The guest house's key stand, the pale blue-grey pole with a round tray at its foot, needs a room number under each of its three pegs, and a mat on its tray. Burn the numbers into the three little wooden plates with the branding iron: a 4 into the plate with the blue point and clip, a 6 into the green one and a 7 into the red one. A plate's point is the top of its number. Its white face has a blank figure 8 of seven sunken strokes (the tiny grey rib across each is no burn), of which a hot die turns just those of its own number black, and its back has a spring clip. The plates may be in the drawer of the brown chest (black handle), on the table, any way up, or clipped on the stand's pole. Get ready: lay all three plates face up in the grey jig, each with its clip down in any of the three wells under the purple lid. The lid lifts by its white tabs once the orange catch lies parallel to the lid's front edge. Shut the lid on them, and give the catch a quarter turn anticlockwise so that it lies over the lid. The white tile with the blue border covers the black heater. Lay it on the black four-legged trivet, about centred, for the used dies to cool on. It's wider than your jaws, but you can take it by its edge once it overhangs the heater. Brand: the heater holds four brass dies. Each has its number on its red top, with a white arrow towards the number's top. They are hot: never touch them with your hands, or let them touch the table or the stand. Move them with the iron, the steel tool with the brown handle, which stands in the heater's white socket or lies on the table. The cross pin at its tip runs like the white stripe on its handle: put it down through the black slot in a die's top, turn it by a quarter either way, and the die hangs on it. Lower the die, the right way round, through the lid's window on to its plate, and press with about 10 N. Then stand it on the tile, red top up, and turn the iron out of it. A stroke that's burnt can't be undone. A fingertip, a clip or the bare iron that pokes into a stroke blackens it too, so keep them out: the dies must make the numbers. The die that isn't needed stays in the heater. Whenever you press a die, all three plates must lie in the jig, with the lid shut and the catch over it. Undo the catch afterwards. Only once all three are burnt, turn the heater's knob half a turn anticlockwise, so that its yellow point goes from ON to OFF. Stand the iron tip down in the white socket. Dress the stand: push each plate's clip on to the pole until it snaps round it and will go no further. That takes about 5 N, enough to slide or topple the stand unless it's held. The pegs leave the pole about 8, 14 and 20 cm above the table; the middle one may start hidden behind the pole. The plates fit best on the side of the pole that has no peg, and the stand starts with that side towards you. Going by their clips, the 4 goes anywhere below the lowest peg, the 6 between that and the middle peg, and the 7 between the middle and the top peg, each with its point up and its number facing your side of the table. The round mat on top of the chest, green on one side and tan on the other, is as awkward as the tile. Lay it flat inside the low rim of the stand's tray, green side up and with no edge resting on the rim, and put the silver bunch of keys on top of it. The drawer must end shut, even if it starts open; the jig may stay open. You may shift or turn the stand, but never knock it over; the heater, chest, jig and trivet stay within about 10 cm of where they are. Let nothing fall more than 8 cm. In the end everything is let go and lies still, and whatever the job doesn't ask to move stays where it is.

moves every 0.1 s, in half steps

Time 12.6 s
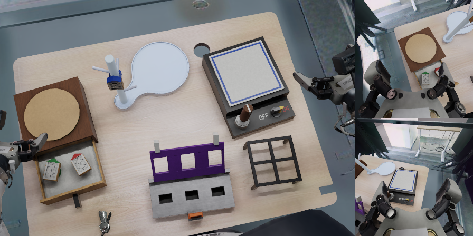C571 R578692353456527586589500546127e613710229 L410714319506559580600503491126e431705199

R487510501492500498500
R475520502484500496500
R452528502477498492493
R439536503471498491493
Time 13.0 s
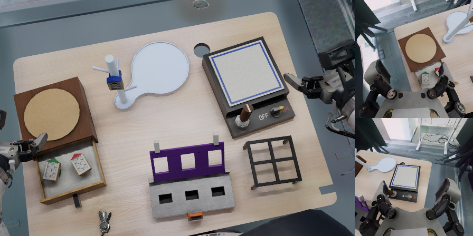C571 R574697354458538582589503545125e614709233 L410714319506559580600503491126e431705199

R452522502479496493495
R452522502479496493495
R448536503471500491495
R454526503481498493500
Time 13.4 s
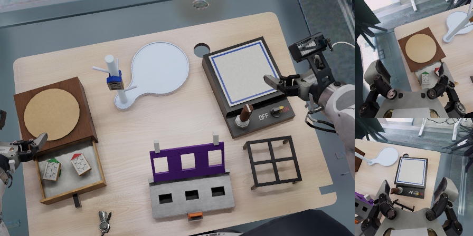C571 R563704354460556572589506545116e616707246 L410714319506559580600503491126e431705199

R453524505481498493495
R448536503471500491495
R454524503479498493500e511472563
R455524505479498493495e510466565
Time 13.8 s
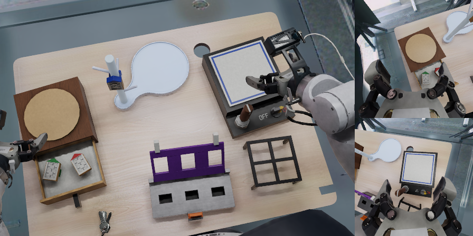C571 R553710354463569562590510543111e615704258 L410714319506559580600503491126e431705199

R451538506472500489495
R456526503479498493500
R453522505479498493495e484472562
R447534505471502491495e477464575
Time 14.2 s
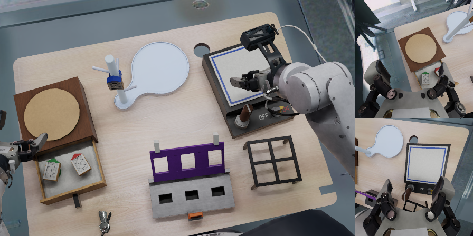C571 R544717354468582548590512541105e611699270 L410714319506559580600503491126e431705199

R460528504480500491500
R456526503479498493500
R448536503471500491500e473446572
R458526504477500492500e485446560
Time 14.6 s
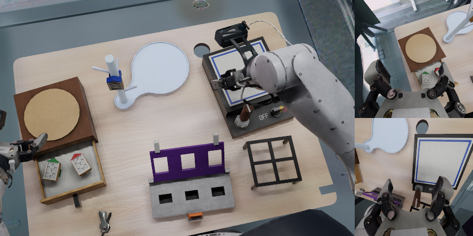C571 R534723354472590532591515539103e605692283 L410714319506559580600503491126e431705199

R466526510481500487500
R455534507472502487500
R458526502480500491500
R469522509484502490500
